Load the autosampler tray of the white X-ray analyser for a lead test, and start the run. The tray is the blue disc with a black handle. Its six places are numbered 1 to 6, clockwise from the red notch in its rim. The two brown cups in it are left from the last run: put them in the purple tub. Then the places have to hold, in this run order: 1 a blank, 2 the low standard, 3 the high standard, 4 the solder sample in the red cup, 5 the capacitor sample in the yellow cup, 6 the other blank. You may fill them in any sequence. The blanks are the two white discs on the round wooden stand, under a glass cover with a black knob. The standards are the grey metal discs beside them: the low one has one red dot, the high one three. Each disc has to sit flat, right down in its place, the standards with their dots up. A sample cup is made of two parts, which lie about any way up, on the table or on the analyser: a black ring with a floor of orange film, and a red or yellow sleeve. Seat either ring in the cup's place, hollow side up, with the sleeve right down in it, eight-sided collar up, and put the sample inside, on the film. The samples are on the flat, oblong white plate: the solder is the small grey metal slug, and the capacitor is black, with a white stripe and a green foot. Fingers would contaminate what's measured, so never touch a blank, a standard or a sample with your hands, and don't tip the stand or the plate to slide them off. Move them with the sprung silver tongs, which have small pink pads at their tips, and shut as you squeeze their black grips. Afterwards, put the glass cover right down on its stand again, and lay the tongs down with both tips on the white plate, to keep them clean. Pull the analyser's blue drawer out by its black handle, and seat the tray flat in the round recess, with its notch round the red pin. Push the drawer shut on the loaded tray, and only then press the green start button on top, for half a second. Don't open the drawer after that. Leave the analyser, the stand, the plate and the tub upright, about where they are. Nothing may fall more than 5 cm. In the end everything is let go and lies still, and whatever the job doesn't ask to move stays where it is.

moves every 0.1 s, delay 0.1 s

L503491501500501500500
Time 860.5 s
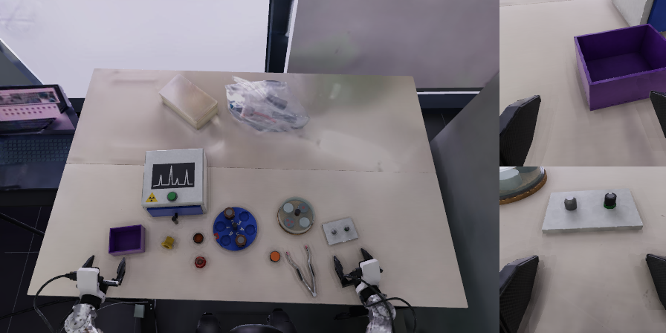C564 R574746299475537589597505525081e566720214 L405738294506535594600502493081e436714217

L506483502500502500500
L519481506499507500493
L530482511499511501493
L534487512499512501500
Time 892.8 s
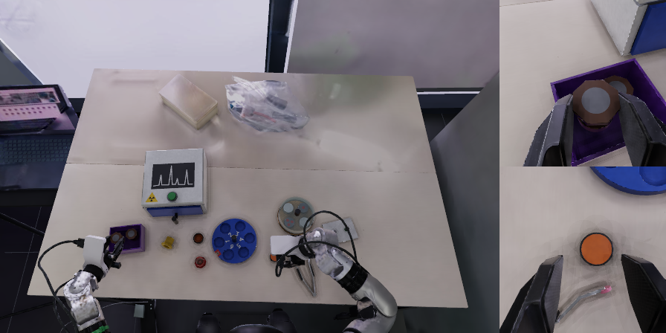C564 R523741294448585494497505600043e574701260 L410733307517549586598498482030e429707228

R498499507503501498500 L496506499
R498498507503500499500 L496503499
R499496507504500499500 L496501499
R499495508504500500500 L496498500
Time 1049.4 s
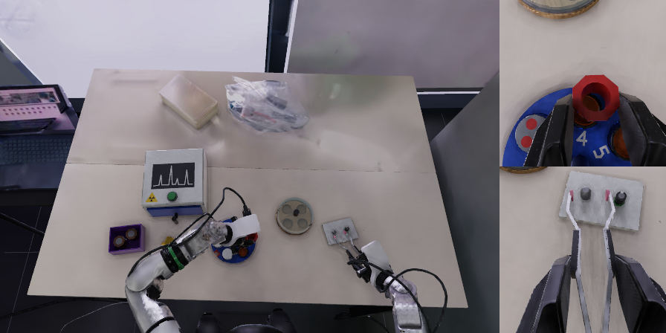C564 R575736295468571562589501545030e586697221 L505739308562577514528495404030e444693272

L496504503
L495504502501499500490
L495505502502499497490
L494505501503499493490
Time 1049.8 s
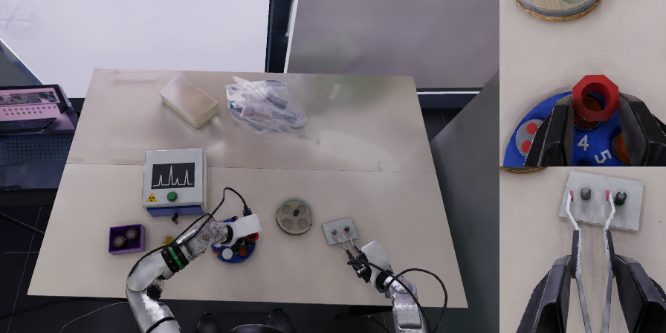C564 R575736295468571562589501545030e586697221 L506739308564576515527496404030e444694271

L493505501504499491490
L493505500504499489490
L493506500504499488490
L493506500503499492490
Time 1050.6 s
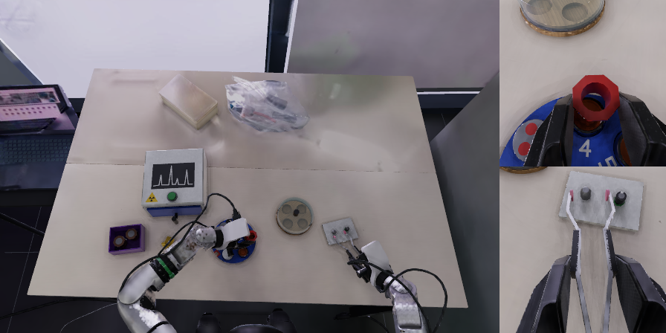C564 R575736295468571562589501545030e586697221 L505740308578560519526497404030e439699265

L494506500499499502490
L494506500499499503490
L495506500499499503490
L495505500
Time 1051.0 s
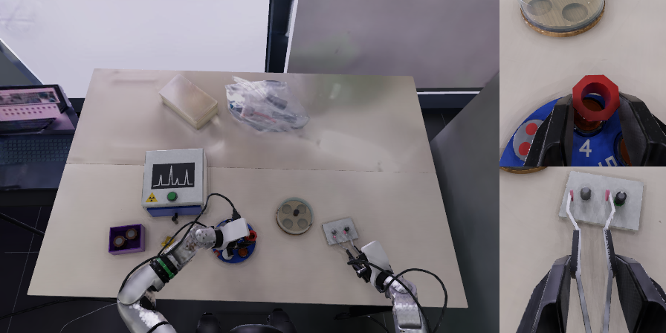C564 R575736295468571562589501545030e586697221 L505739308578559519526497403030e439699265

L495504500498499504490
L495502500497499507490
L495500499496499511490
L497497498495499512490
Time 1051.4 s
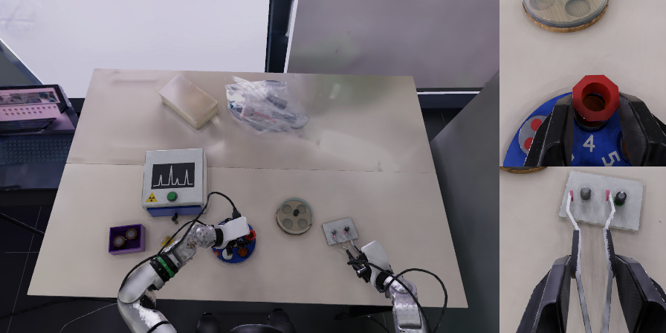C564 R575736295468571562589501545030e586697221 L504740309575564520527498404030e440698266

L498494497494499514490
L502488497494500513490
L505490497496501508490
L505495495497501502490
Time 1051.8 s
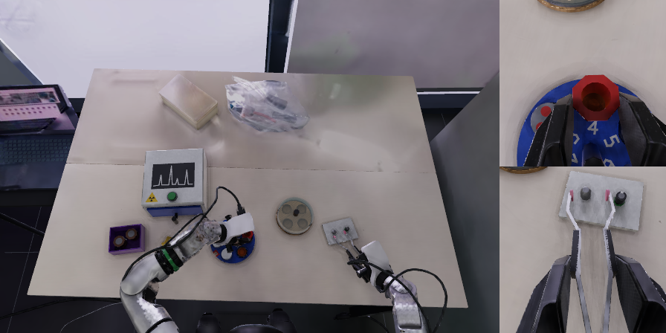C564 R575736295468571562589501545030e586697221 L501738309561577517530498405030e442693270

L506497497
L507494498500502498490
L507494499501502498490
L507494499501502498490
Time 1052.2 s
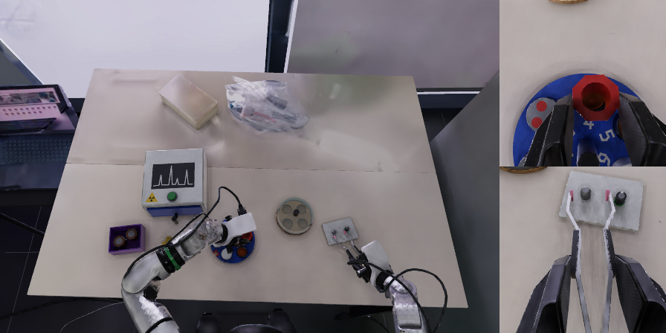C564 R575736295468571562589501545030e586697221 L501739308559580516530497405030e443692271

L506495500501502498490
L505496501
L503497500
hold
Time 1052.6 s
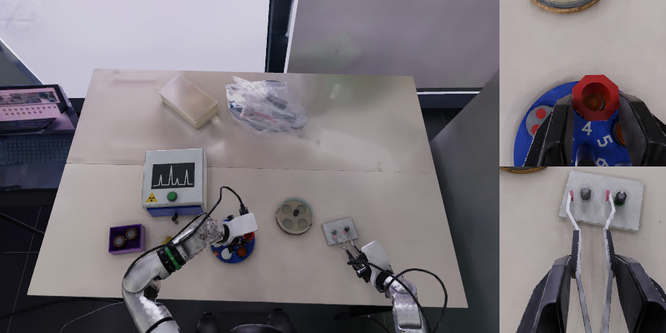C564 R575736295468571562589501545030e586697221 L502737308560578516529497404030e443692271

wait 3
L499500501500500501490
L499501501499501503490
L498502502499501506490
L496504502498501508490
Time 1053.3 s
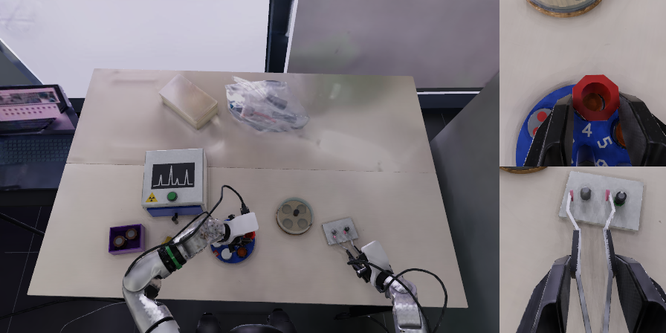C564 R575736295468571562589501545030e586697221 L503737308559579515527497404030e444691272

L496504502499501506490
L496504502500500504490
L497506502
L498507502
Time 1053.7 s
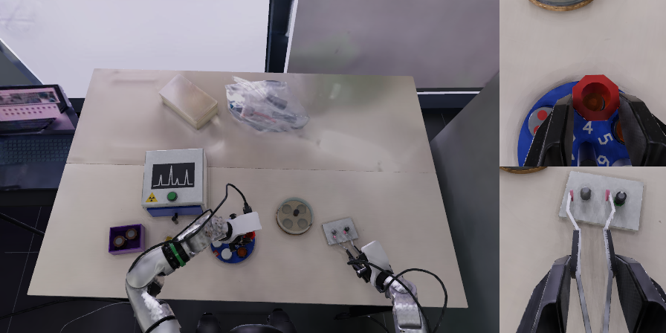C564 R575736295468571562589501545030e586697221 L503737308555582513526497404030e446690273

L498506502
L498504501
L498503501
L498503501
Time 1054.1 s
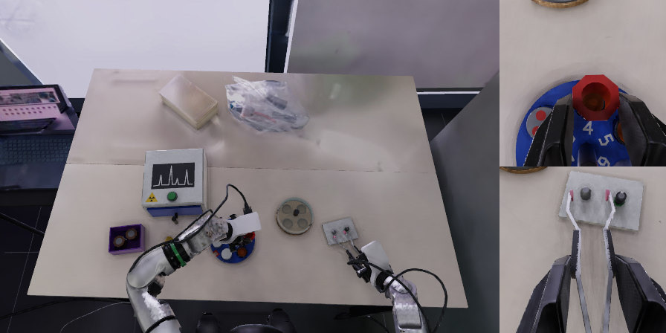C564 R575736295468571562589501545030e586697221 L503738308555582513526497404030e446690273

L498503501
L498503501
L499502502
hold
hold
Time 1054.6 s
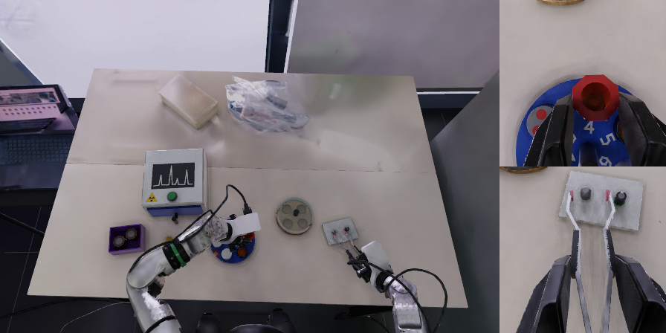C564 R575736295468571562589501545030e586697221 L502739309555583513526498404030e446690273

hold
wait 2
L501502501
L502503501500500497490
L502505501501500494490
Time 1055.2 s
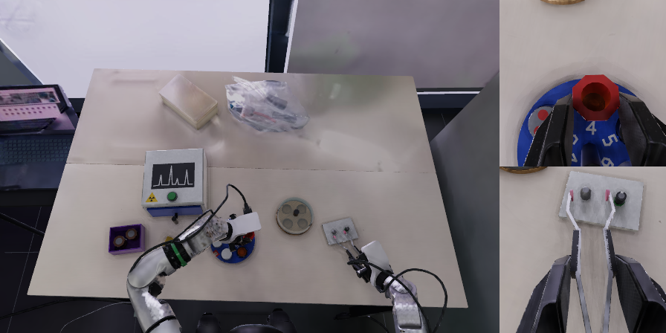C564 R575736295468571562589501545030e586697221 L502739309555583513527498404030e446691273

L501502501501500495490
L500498503502500497490
L500497502502500496490
L499498502502499495490
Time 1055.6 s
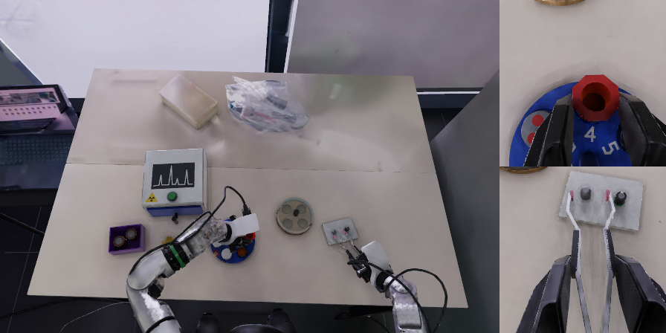C564 R575736295468571562589501545030e586697221 L503741309559580513526497404030e445693272

L498498501503500491490
L499498501504500488490
L499498501505500486490
L498499501506500485490
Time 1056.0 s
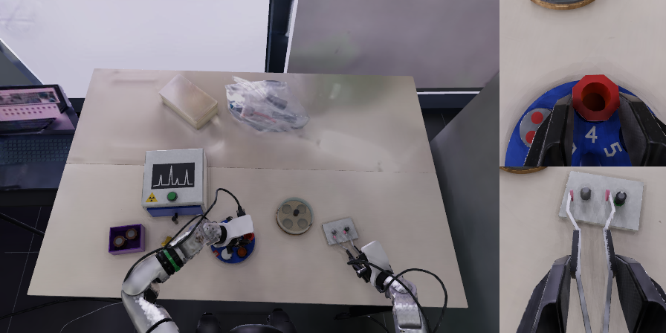C564 R575736295468571562589501545030e586697221 L502742309567573516526497404030e442695269

L499499501504500490490
L499498501502500495490
L499499501
hold
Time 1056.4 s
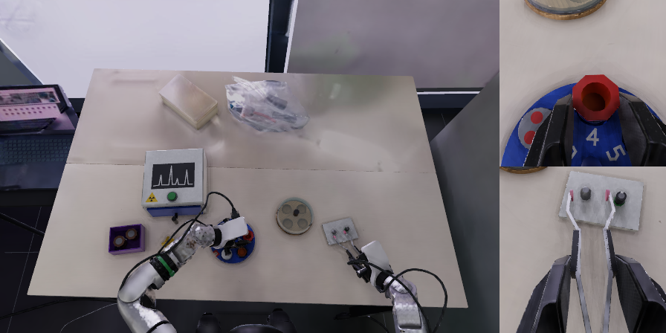C564 R575736295468571562589501545030e586697221 L502742309574564518526498403030e440698266

hold
hold
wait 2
R497504502
R495507504
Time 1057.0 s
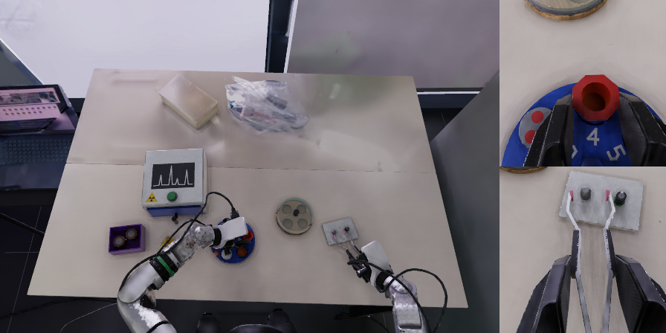C564 R575736295468571562589501545030e586697221 L502742309575564519526497404030e439698265

R495508504
R497507502
R498506503
R497506505
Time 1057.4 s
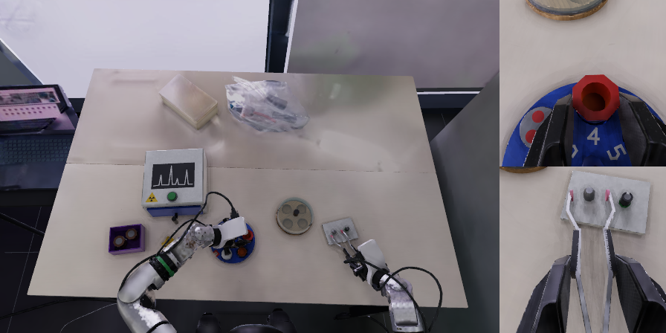C564 R574738296468571562589501545030e585698223 L502742309575564519526498404030e439698265

R496506506
R497506505
R498504503
R499503501
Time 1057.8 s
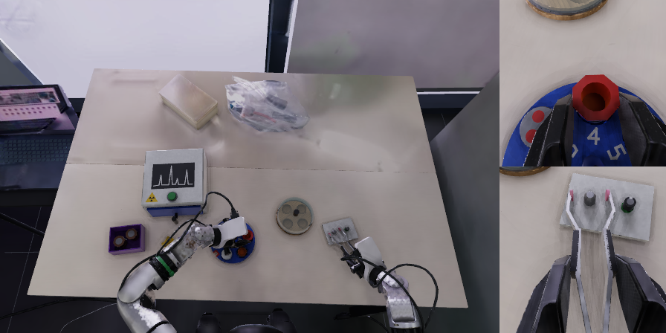C564 R572740298468571562589501545030e585700224 L502742309575564519526498404030e439698265

hold
hold
hold
hold
R500500500500500500490 L500500500500500500514
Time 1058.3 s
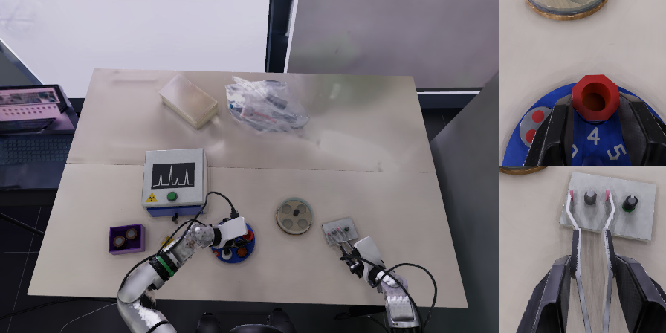C564 R572740298468571562589501545030e585700225 L502742309575564519526498404030e439698265

L500500500500500500510
R500500500500500500485 L500500500500500500507
R500500500500500500488
R500500500500500500491
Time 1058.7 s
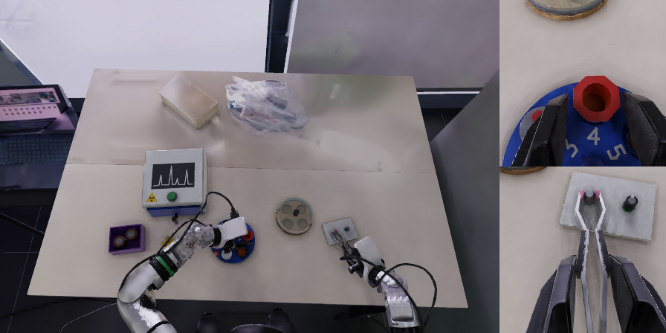C564 R572740298468571562589501545023e585700225 L502742309575564519526498404040e439698265

R500500500500500500491
R500500500500500500491
R500492500 L498490499
R500484500501500501490 L495481499
R499477501507500504490 L495470498501500494500
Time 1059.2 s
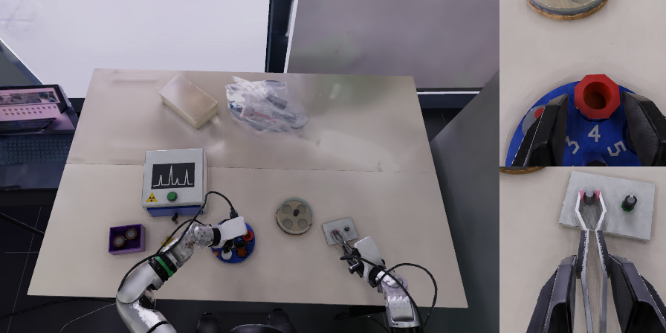C564 R573739298468572562590501545023e585700224 L501740309574564519527498404040e438697265

R498474501513500507490 L498463497502501488500
R483477503513494506490 L491470496505497484500
R468479505511488504490 L485479495506492484500
R471486504507489502490 L488486497505493488500
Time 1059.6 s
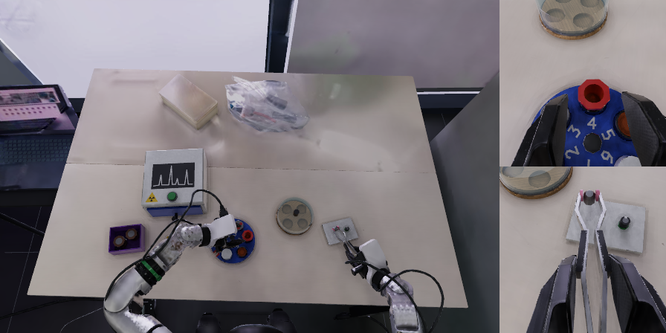C564 R570732298463562569588501547023e584700221 L497732308580556523529497404040e433694260

R467494500502488501490 L485487499505491491505
R463498500499487499490 L477492498505487493505
R463499499498487498490 L475495496504487495500
R463501498496487498490 L476493497504486495500
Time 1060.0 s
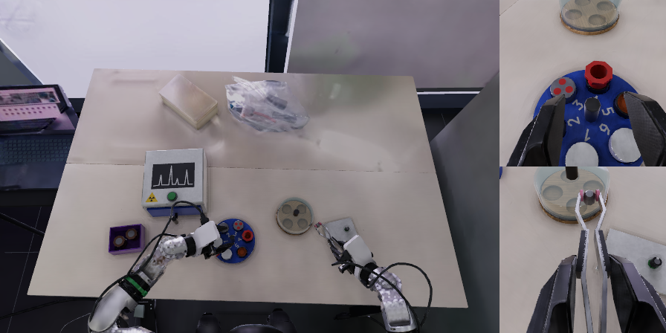C564 R559729300453559565580498560023e585700225 L488730306580548536542498409044e428693251

R461502497495486498490 L471494497504485495500
R465503497495487498490 L473496497503486496500
R465505496495487497490 L473495498504486496500
R462505496495486496490 L470496497504484496500e495490478
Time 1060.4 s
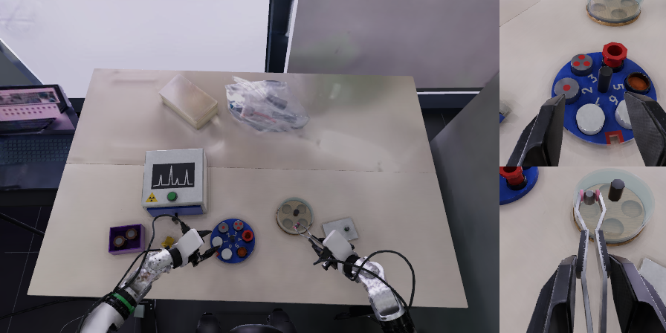C564 R546728301445562555570498572023e585700233 L478730304574544550556500417044e424689242

R466505496495487497490 L471497497503485497500e496491481
R465507495494487497490 L471494500505485497500
R463506496494486497490 L467493500506484497500
R467505497495488497490 L469497498504485497500
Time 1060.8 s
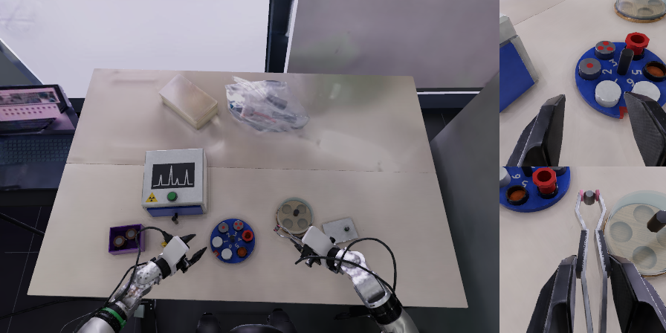C564 R533728302439566544556498583023e583700244 L468730302565540564570500429044e423685236

R468511496494488496490 L467498499504484498500
R466513498495488496490 L463499498503483498500
R470512499496489496490 L465501496502484498500
R485510499497494497490 L465501497503484498500
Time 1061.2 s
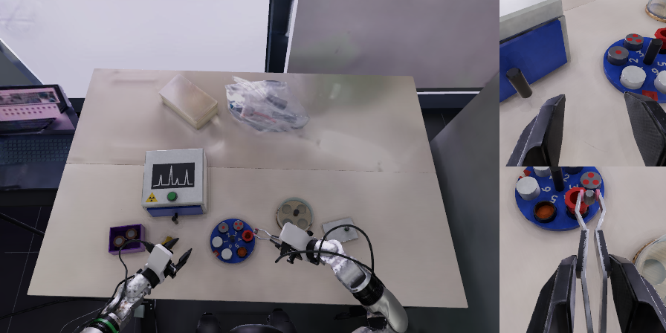C564 R520729302435569531543500590023e578700254 L457730301554537576582500442044e422681233

R496506499498498498490 L466503496503484498500
L466504495502485499500
R498499500 L475504496501489499500
R498498500 L483510498500492500500
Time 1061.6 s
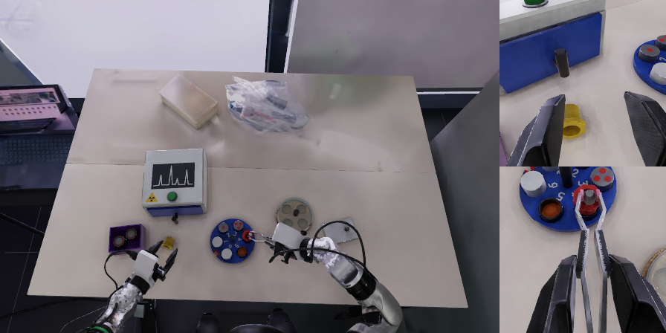C564 R518732302436572527540501592023e576701257 L446730300541532585590500457044e422681231

R498498500 L487515500499494500500
L489519499498495501500
L491521496497497501500
L493519495497498501500
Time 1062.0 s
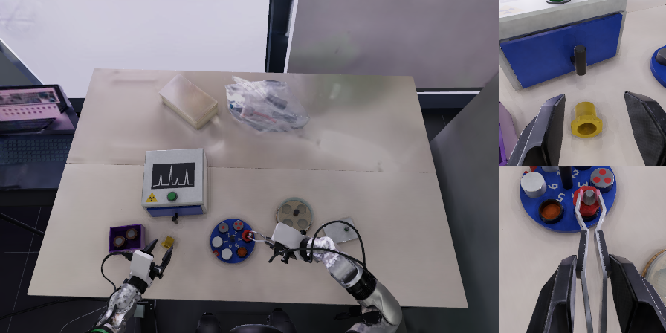C564 R518731302436572527540501592023e576701257 L444732302536529589593499462044e422685230

L493518496497498501500
L494517496497498502500
L494517495497498501500
L495515495497498501500
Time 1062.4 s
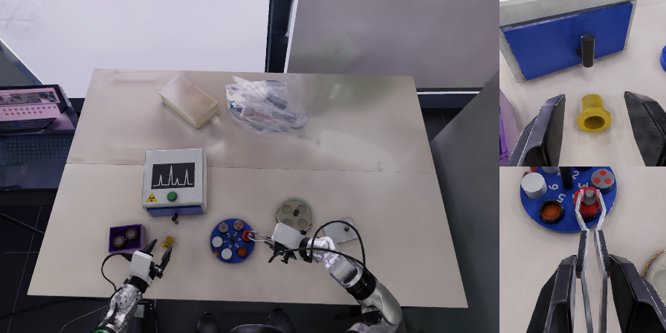C564 R518731302436572527540501592023e576701257 L442735303534529589593499464044e422689229

L496512495496499501500
L498510494496500501500
L498509494497500501500
L497507495
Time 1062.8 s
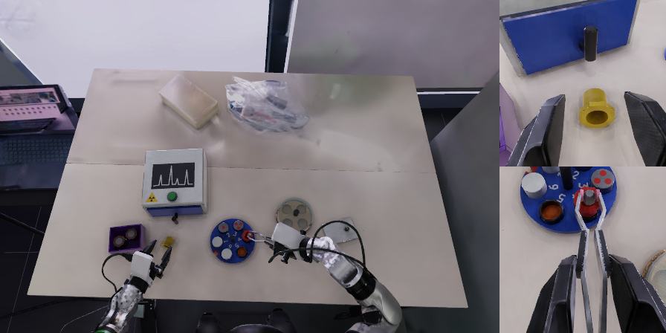C564 R518731302436572527540501592023e576701257 L442737303534529589594499465044e423690229

L497507494
L499506495
L499504497
L500502499
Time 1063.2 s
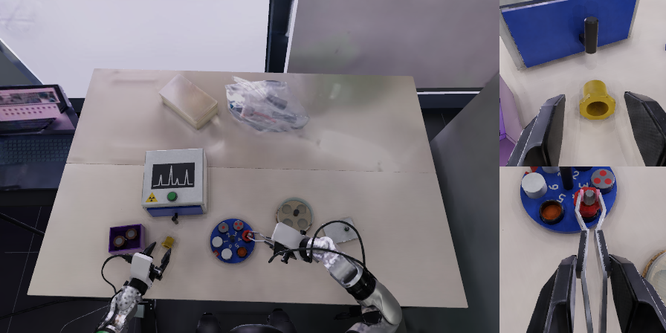C564 R518731302436572527540501592023e576701257 L441738302533531589594499465044e423690228

hold
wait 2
R498503501
R496505501
R497505502
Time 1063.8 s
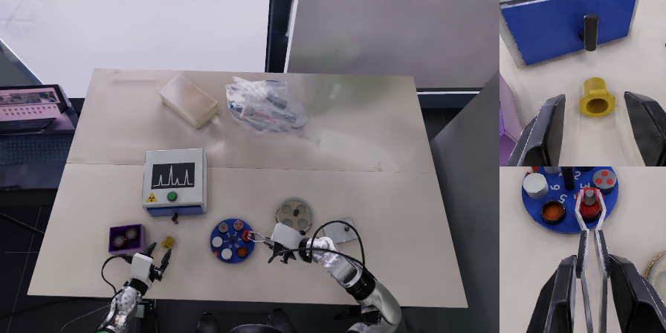C564 R517732301435571526539501592023e576701257 L441739301533531589594499465044e423690228

R499505503
R498506503
R499505503
R500503502
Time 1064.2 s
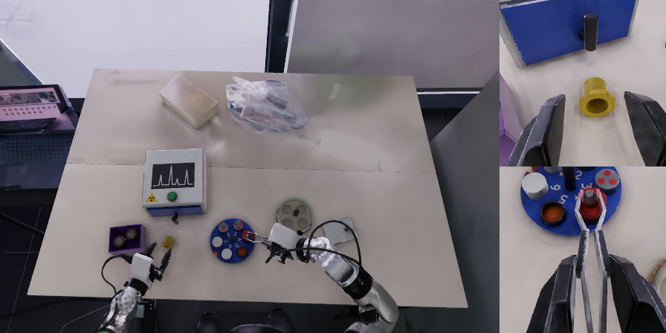C564 R516733302435571526539501592023e575702258 L441739301533531589594499465044e423690228

R501502501
R501502501
R501501501
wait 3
L501505502500499500500
L502509503
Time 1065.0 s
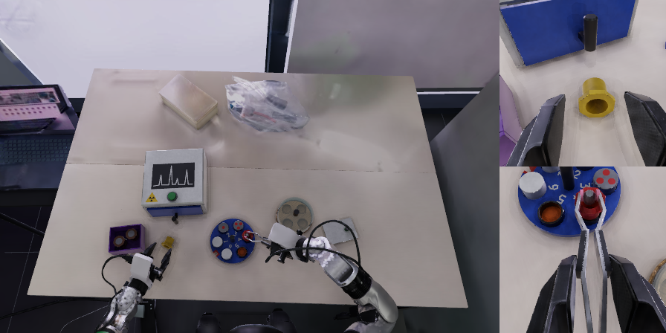C564 R516734302435571527539501592023e574702258 L442739302534531589594499465044e423691228

L501512503499498501500
L499512502498498502500
L500510503
L499510503
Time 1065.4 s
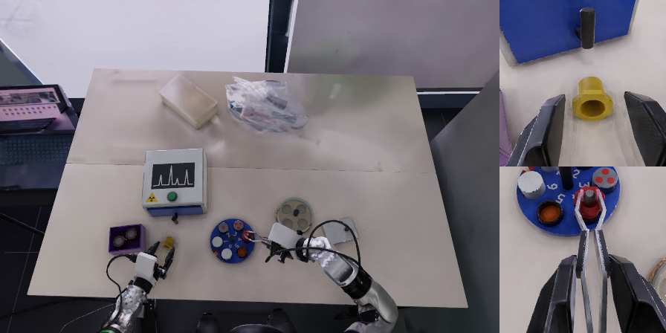C564 R516734302435571527539501592023e574702258 L443741303533531589594498466044e424694229

L499510503
L499509503
L499506502
L498504500
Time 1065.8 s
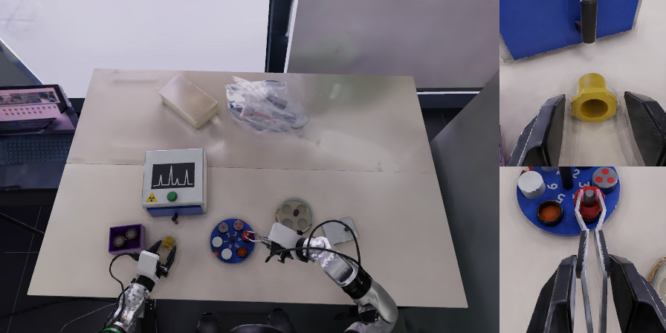C564 R516734302435571527539501592023e574702258 L444744304532531590594499467044e424697229

L498503499499500501460
L498502499500500500460
L499502499500500500471
L499501500499500500471
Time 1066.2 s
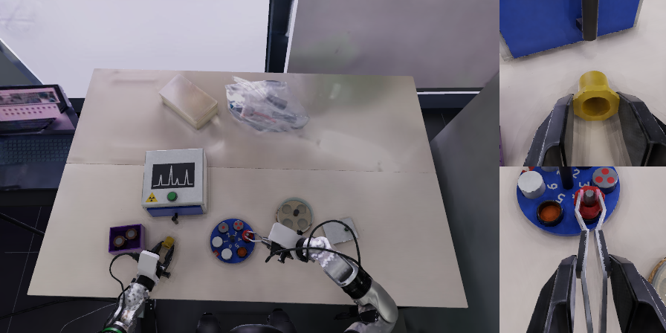C564 R516734302435572527539501592023e574702258 L443744305532531590594499467030e424697229

L499502500499500501471
hold
hold
hold
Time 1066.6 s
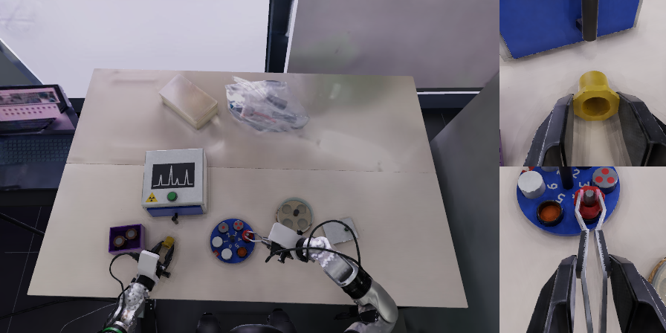C564 R516734302435572527539501592023e574702258 L443744305532531590594499467030e424697230

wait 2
R500500500500500500514 L500492499
L500483499
R500500500500500500495 L509475499498505502490
R500500500500500500486 L518468503499510503490
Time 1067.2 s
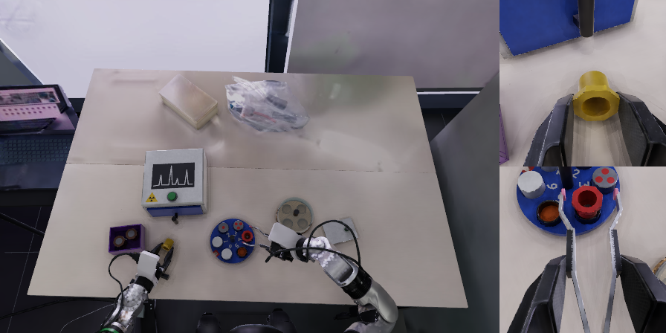C564 R516734302435572527540501592035e574702258 L443743303533535588594501465030e423693230

R500500500500500500490 L525474503498515505490
R500500500500500500495 L528481501496517506490
R505494499500502500495 L529487501496518506490
R510487499501503501495 L530489500496519507490
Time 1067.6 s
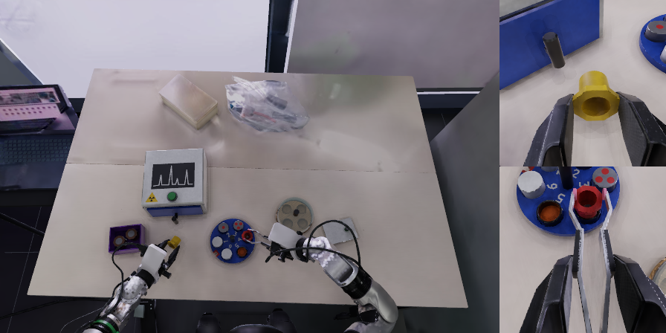C564 R516734302436572527540501592028e575702257 L451736303544543579586507449030e422683233

R523487497501508502505 L527491500496517507490
R533491496502511503500 L524492499497516507490
R534493496503511503500 L520494499497513506490
R533491499505511504500 L519494500498513505490
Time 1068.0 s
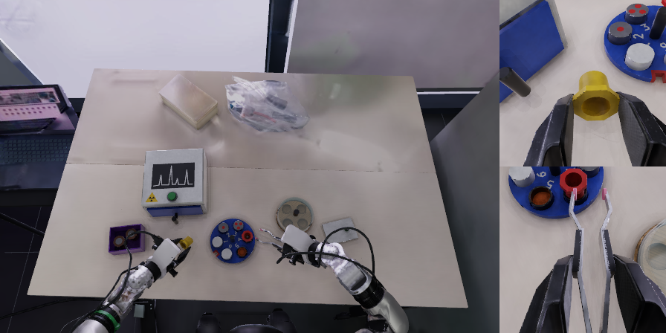C564 R525732300438571534549502587028e579701251 L459734302554552566573510432030e423680236

R535491500506512504500 L519494500498513505490
R539492500505513503500 L519493501498513505490
R524492502505508502500 L514495500499509503490
R525492501505508503500 L514495500499509503490
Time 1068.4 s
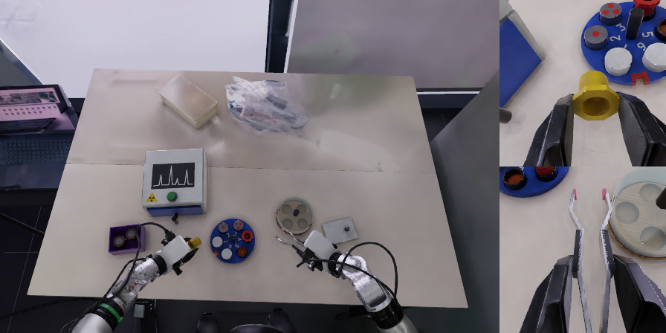C564 R538731299442568545562500578028e584700238 L465733302559558556562512422030e423680238

R531495499504511503500 L516494500499510504490
R541496498504514503500 L520492501498513505490
R528492503505509502500 L514496499498509503490
R529493502505509501500 L513498498498509503490
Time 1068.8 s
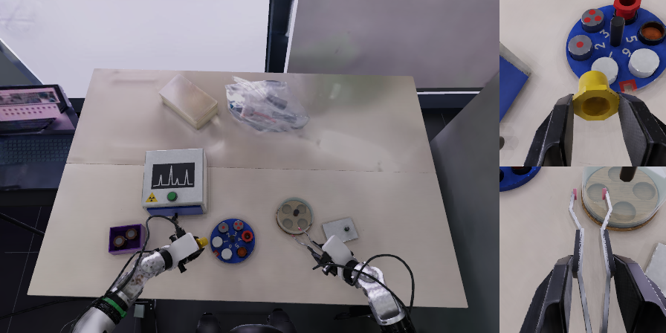C564 R549731297446564555572501570028e585699229 L469732302562563547551513415030e423682241

R534495500504511501500 L515497498498510504490
R543498497503514502500 L520494500498513505490
R529496500504509502500 L513496499498509503490
R530496500504509501500 L512498498498509504490
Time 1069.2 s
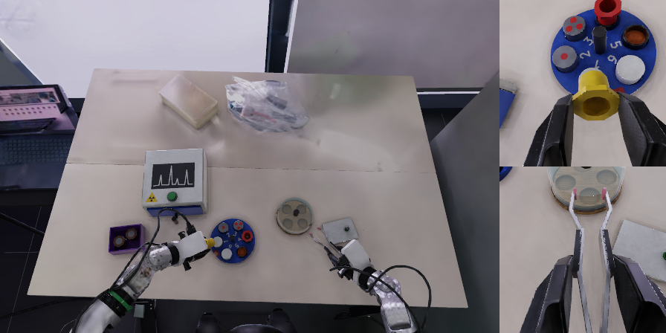C564 R560730296453561563580501560028e585699222 L474732301563568537540512409030e424684245

R535498498503511501500 L515496498498510504490
R544500496502514501500 L520494500498513505490
R530499498502509501500 L513496499498509503490
R531501497499509499500 L513497499498510504490
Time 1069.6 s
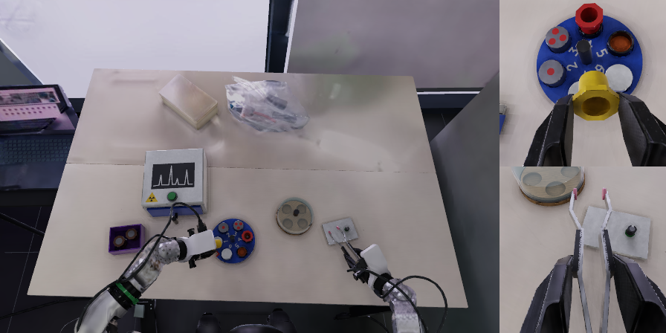C564 R571730296460558571587501549028e584699217 L479731300563573527529510405030e426686250

R535505495496511498500 L516496499498512505490
R537507494494512498500 L518495501498512505490
R522513500490507496500 L518497499497513507490
R509521504485503494500 L521496499496516509490
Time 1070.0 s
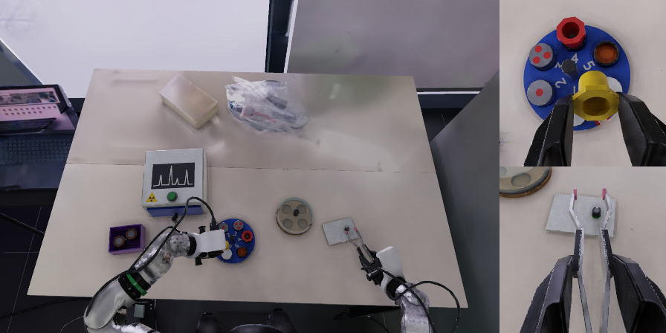C564 R581731295469561573592501538028e584698217 L484731299561578516515508401030e429687256

R503519502487501495500 L523496499496518511490
R503515496491502498500 L522498499496517512490
R503508494496501499500 L519500498496516514490
R502503497 L519500499497516515490
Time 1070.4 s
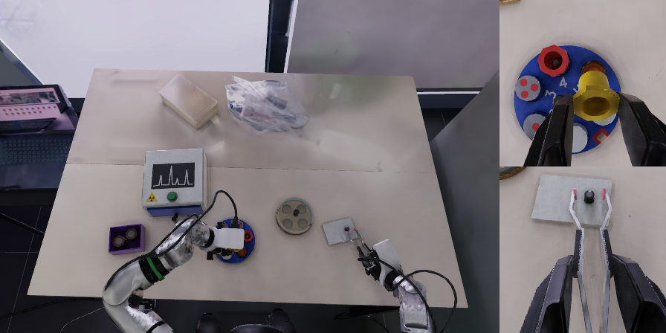C564 R582735296473570566593501537028e586697221 L492730298552586499493503400030e437686267

R502502498 L516502500498513516490
R502502498 L513504501500511518490
R502501498 L506506502503507519490
R501501499 L502508503505504520490
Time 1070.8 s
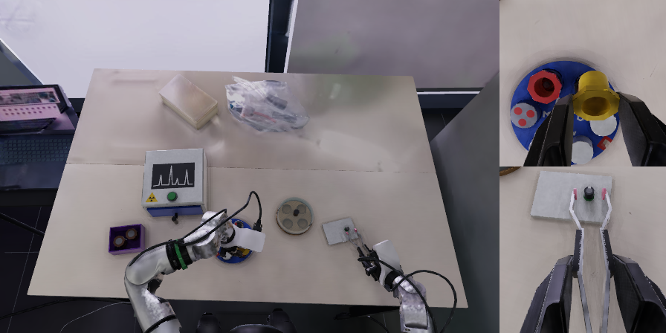C564 R583736296473571565593501537028e586697221 L499732297529595490476497403030e449683276

L498508503505501516490
L498506504505501511490
L499505505505501508490
L502503505505502506490
